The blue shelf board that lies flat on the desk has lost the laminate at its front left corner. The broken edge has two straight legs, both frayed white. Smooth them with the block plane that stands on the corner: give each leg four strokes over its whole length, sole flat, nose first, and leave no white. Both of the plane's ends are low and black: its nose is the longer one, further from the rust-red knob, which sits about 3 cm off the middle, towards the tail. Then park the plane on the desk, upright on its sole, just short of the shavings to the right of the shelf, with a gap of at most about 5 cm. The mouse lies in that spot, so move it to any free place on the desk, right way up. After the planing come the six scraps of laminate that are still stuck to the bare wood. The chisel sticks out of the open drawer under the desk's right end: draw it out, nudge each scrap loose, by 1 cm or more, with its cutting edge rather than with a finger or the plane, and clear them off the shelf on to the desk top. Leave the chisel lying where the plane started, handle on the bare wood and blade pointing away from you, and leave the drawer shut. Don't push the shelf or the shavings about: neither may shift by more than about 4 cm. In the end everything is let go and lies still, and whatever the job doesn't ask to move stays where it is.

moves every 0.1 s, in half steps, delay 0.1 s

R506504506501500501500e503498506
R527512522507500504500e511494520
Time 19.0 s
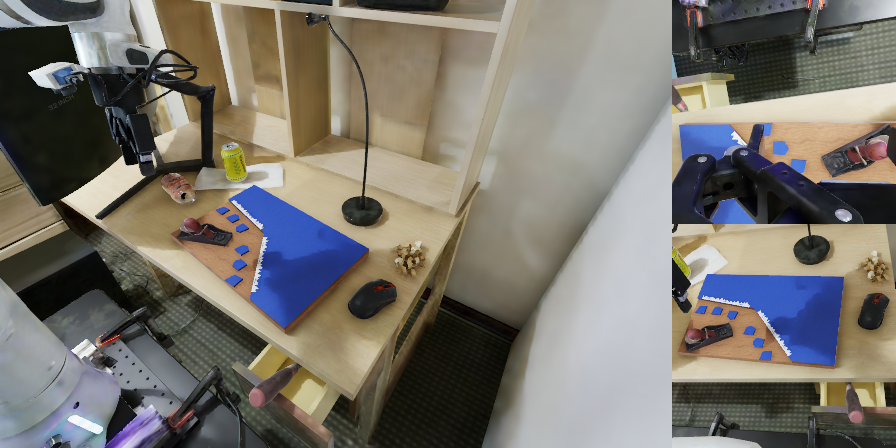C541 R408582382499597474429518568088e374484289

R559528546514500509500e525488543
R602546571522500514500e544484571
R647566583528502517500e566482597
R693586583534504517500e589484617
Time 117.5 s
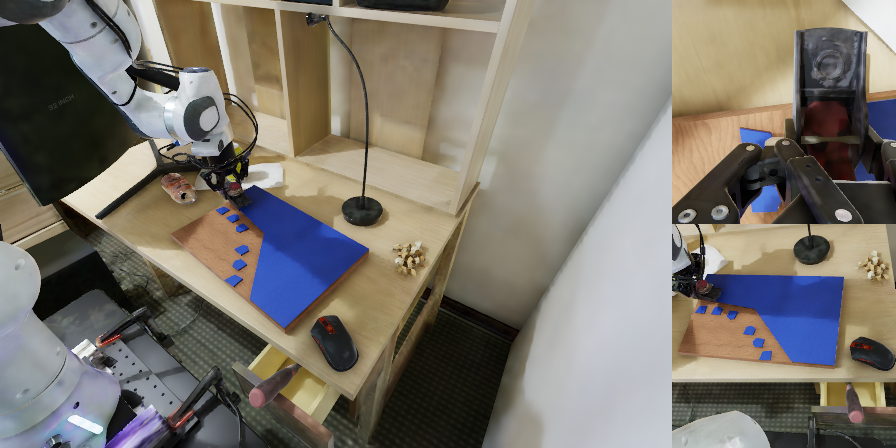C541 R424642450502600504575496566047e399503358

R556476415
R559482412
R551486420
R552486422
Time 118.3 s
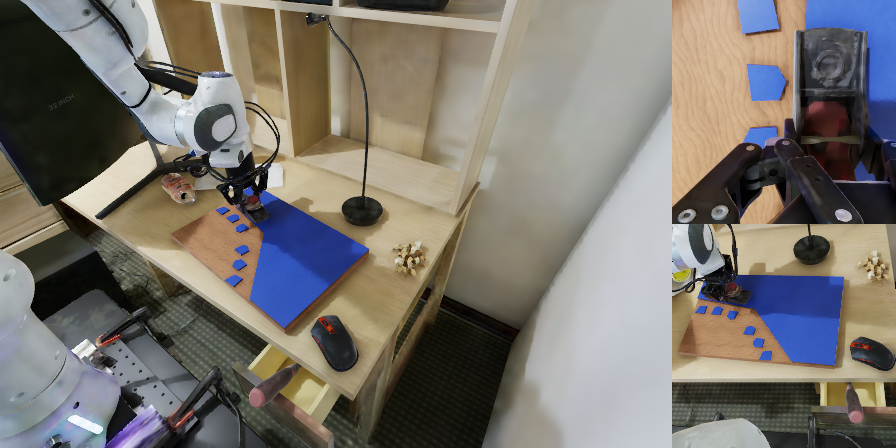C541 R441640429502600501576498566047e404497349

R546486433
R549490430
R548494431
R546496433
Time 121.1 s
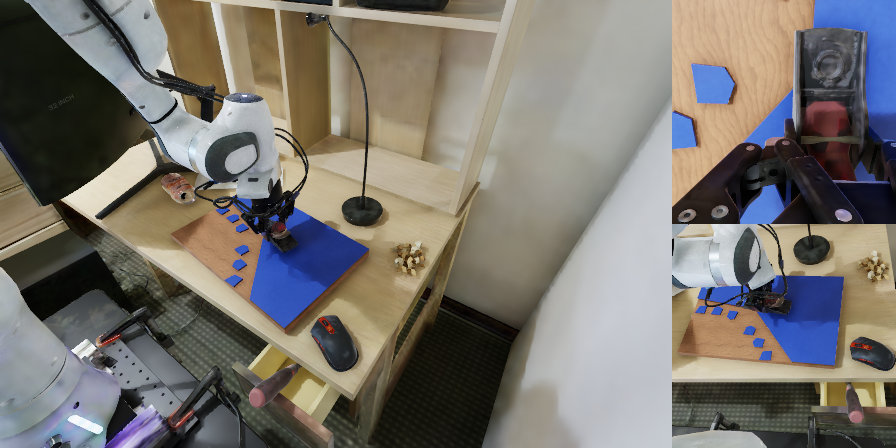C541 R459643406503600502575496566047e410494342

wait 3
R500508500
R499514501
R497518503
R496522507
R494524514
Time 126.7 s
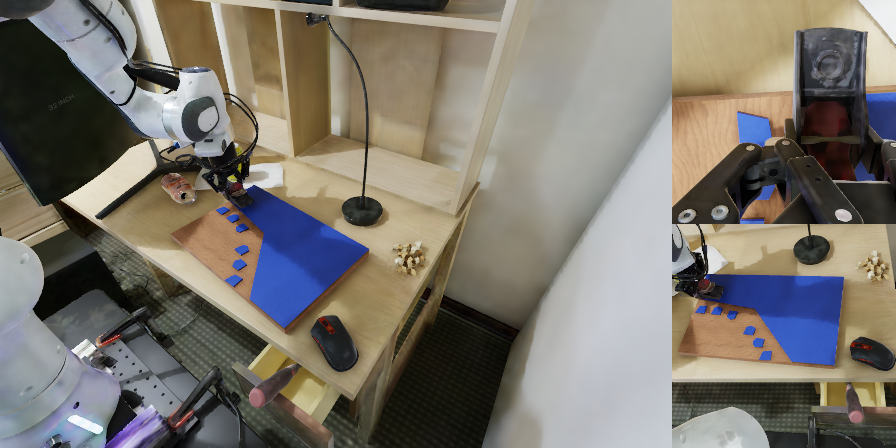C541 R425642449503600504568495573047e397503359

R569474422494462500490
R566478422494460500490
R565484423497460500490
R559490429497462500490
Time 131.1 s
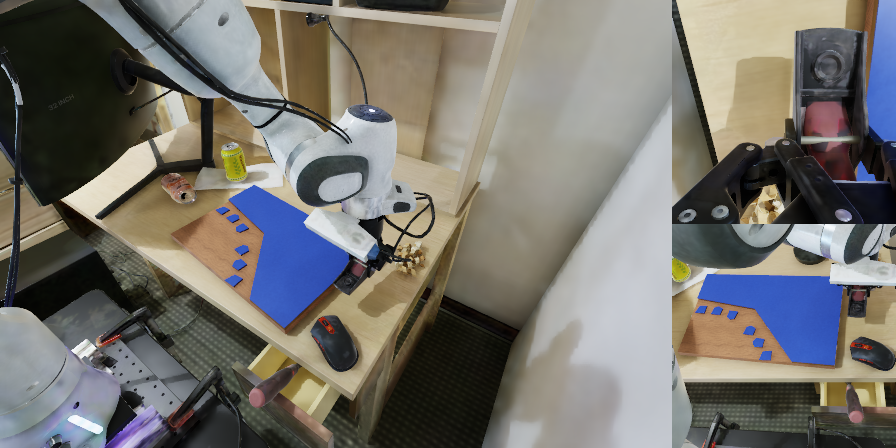C541 R512637372501600502426499567047e431497328

R510508499
R507506499
hold
hold
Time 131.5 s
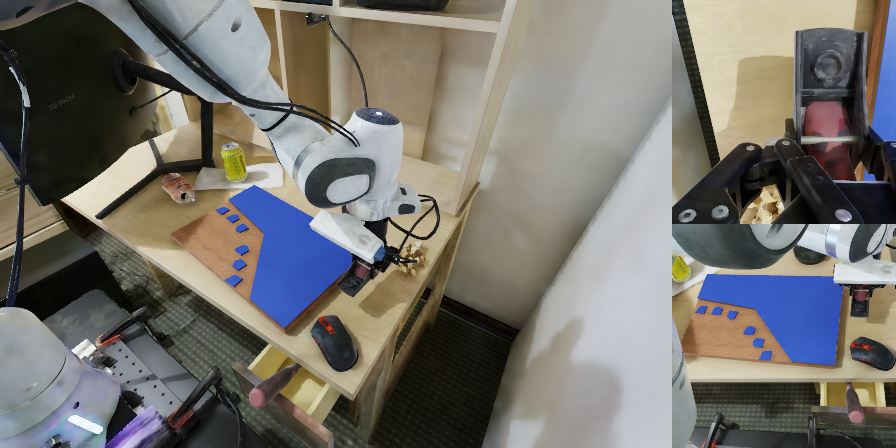C541 R514638372500600501425499566047e433498328

R497496500
R497496500
R496496499
R496496499
R496496499
R496496499
R496496499
R496496499
R513502485499492499490
R530506468499484499490
R543524458499478499490
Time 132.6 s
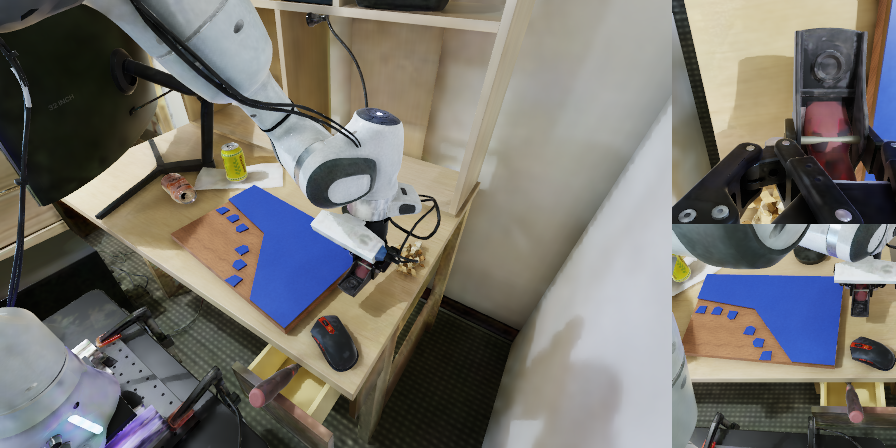C541 R514638371500600501424500565047e434499328

R549538455500476500490
R543542467500478500490
R533552485500484500490
R524554502500488500490
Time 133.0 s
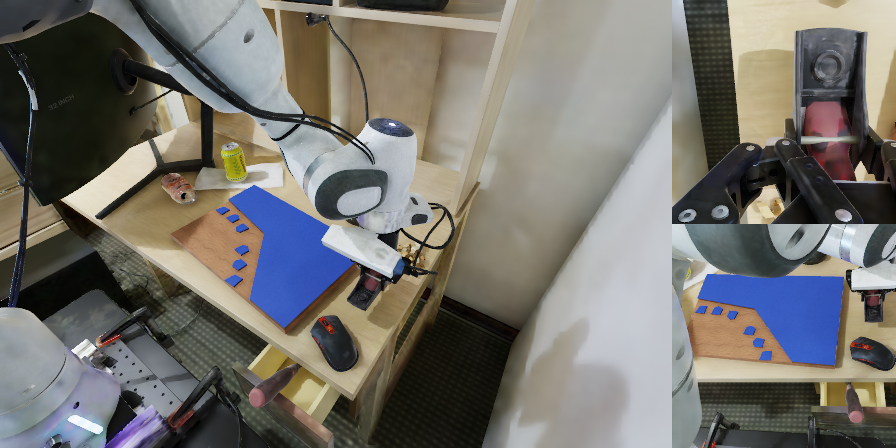C541 R518641364500600500419500559047e436500326

R520554509501492499490
R520550512503494497490
R520540509503494497490
R520536509504494496490
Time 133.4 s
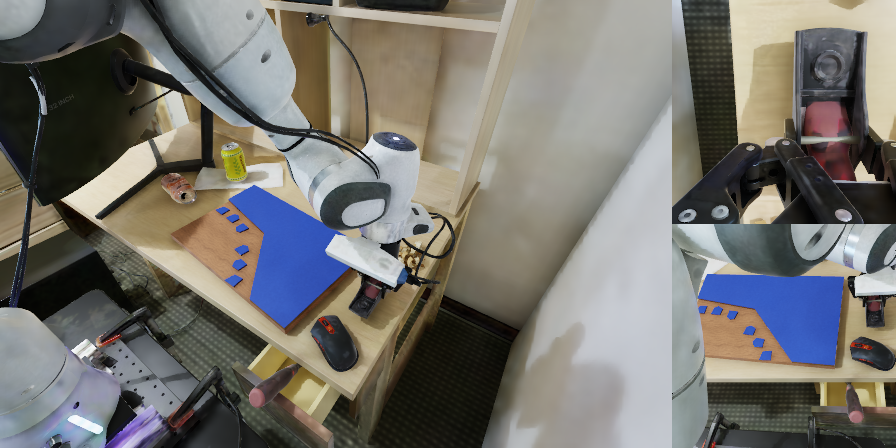C541 R519646364498600499418499557047e439503328

R520532509504494496490
R520530509504494496490
R518532507504496496490
R518534507504496496490
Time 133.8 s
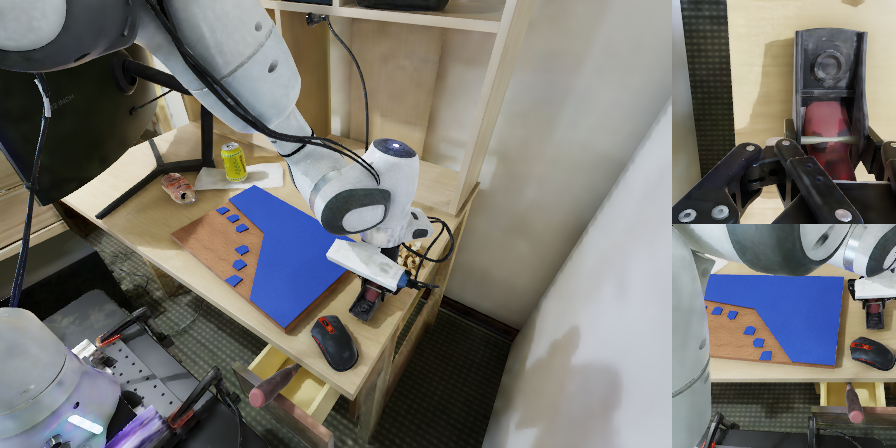C541 R519649364498600499418499557047e441505328

R518530507504496496490
R518524507504496496490
R518520507504496496490
R518516507504496496490
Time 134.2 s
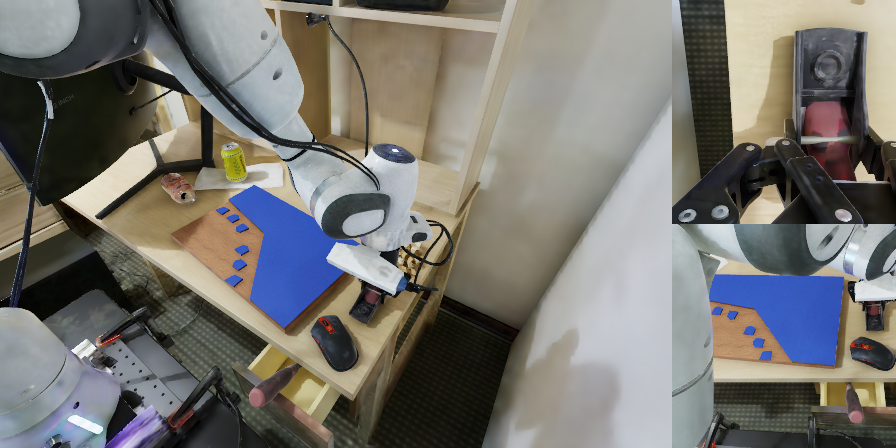C541 R519651364498600499418499557047e442506329

R517514506504496496490
R517514506504496496490
R514514506
R510512504
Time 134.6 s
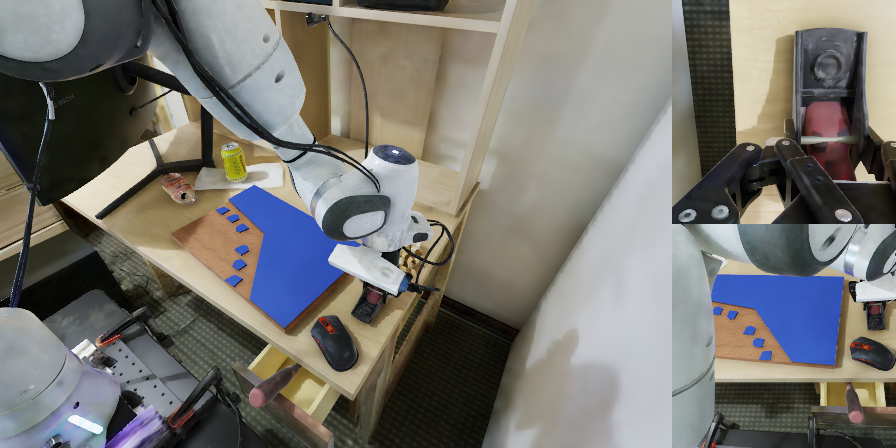C541 R520651365500600500417500556047e442506329

R506508503
R503502503
hold
hold
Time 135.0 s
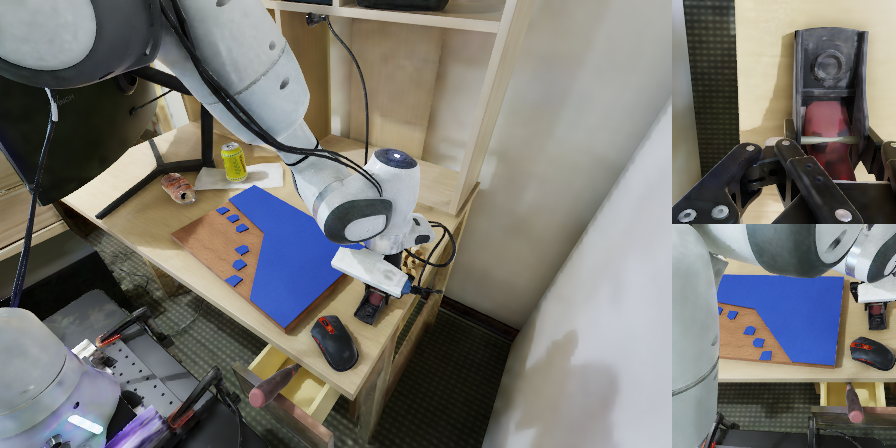C541 R521652365500600501417500555047e444507329

hold
hold
R497500500500500500524
R497500500500500500524
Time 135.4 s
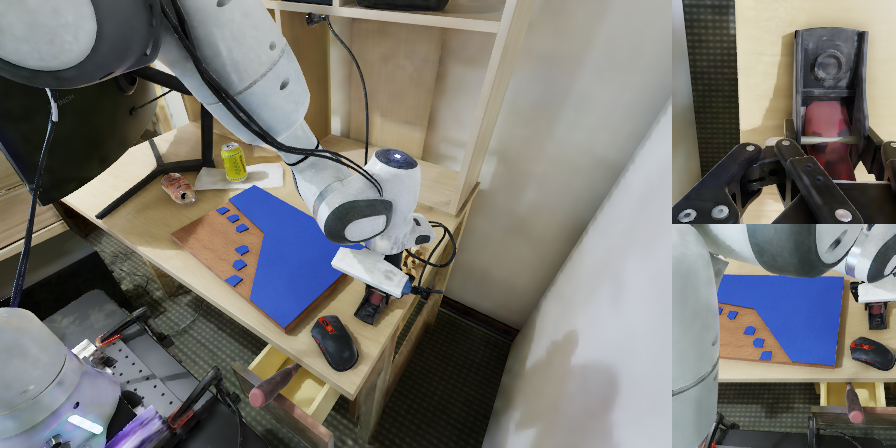C541 R521652365500600501417500555047e444507329

R497500500500500500524
R496500499499500501517
R496500499499500501506
R496500499
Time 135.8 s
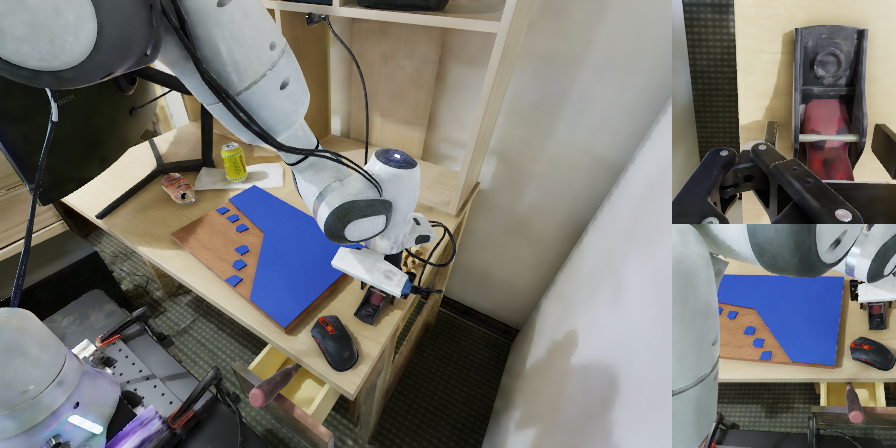C541 R521652365501600501417500555071e443507329

R496500499
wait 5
R497476497
R497454497
R496426496
R494402494500498500500
R482394484
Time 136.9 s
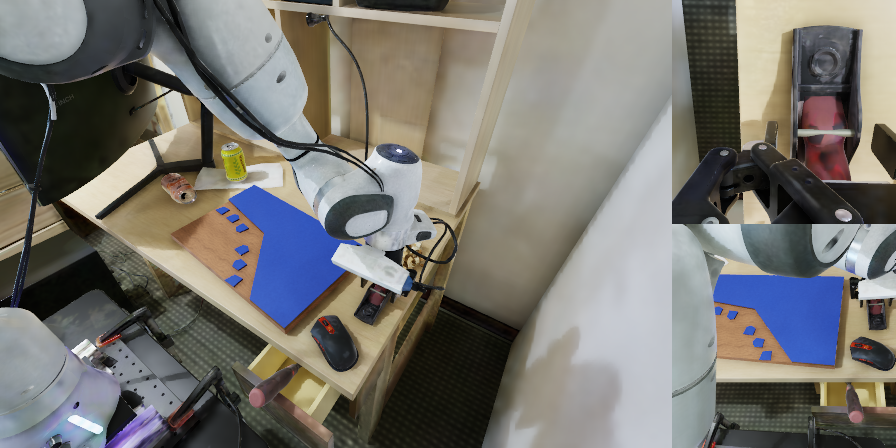C541 R522647365500600501417499555071e441504328

R466398471499496499500
R444420454
R427440440497494500500
R416460428499494501500
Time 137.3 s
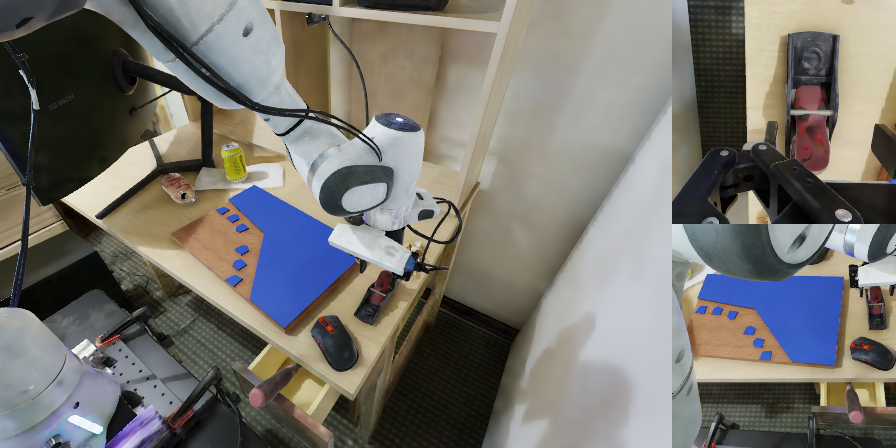C541 R519637364500600501416500555071e435498325

R413474422500494500500
R413480422
R418484424501496496500
R419484428501496496500
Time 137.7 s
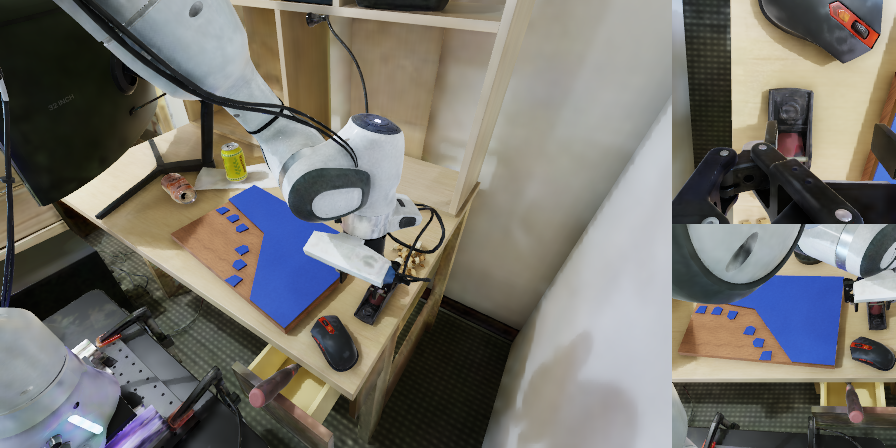C541 R507635353498600500415498552071e426492320

R420484432503496494500
R423482432502496493500
R423482432502496493500
R423482432502496493500
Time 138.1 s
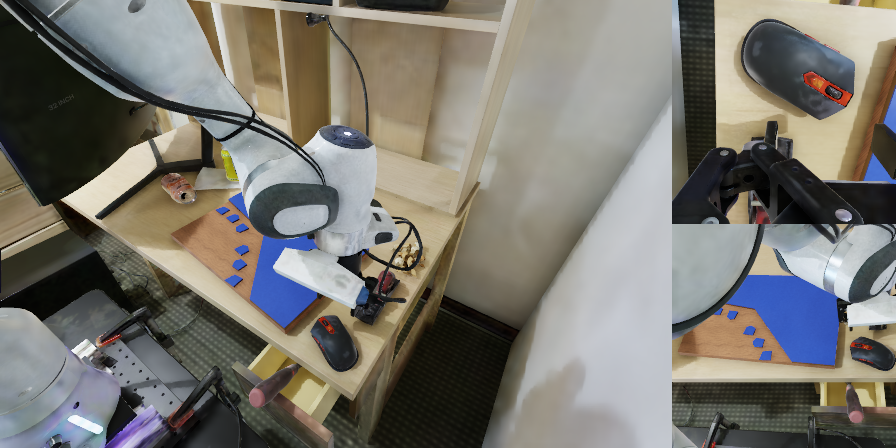C541 R496635344497600499414498551071e419488316

R425482431503496492500
R425482431503494492500
R426482432503494492500
R446482450502496493500
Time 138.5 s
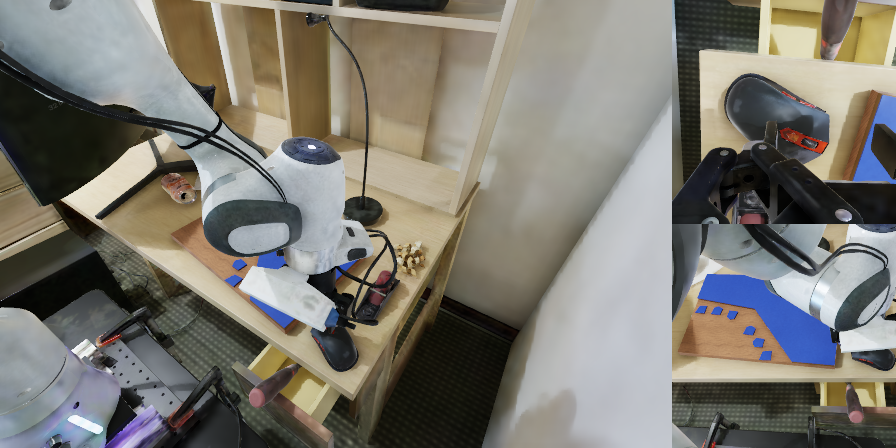C541 R485635336497600499413498549071e412485312

R453484454502496493500
R461484460503496492500
R464486460503496492500
R469488463502498493500
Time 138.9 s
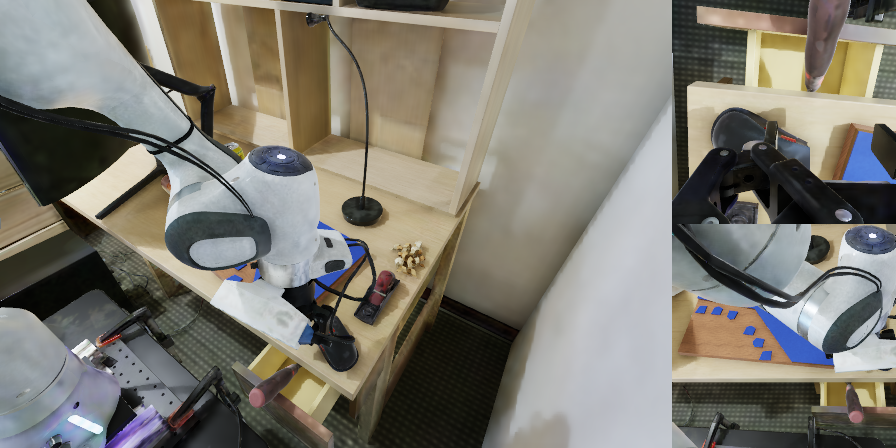C541 R479634331497600500413497549071e406483309

R474486467502498493500
R481486471502498493500
R483488474500496492500
R486488474500496492500
